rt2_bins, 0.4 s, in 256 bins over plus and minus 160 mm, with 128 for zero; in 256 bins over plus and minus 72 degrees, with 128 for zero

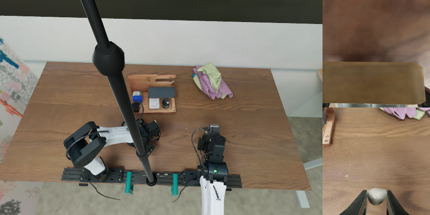R 191 -260 149, 83 -4 -55, -5 -100 -1, 18. L 143 63 25, 1 0 -100, -53 -84 -1, 83. Camera -152 -36 1001, 49 0 -87, 3 -100 1

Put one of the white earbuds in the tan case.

0 128 128 128 128 128 128 215 127 128 127 129 128 128 34
